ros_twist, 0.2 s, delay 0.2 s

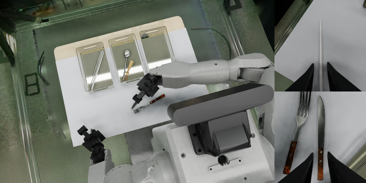R 337 55 32, -11 17 -98, 82 57 1, 31. L 201 400 22, 56 29 -77, 45 -89 -1, 28. Camera 144 148 1124, 19 -5 -98, -26 -97 0

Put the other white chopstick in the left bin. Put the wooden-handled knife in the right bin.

right_twist: {linear: {x: -0.005, y: 0.003, z: -0.020}, angular: {x: 0.00, y: 0.00, z: 0.00}}
right_gripper: {position: 0.032}
left_twist: {linear: {x: 0.003, y: -0.004, z: -0.025}, angular: {x: -0.01, y: 0.01, z: 0.00}}
left_gripper: {position: 0.029}
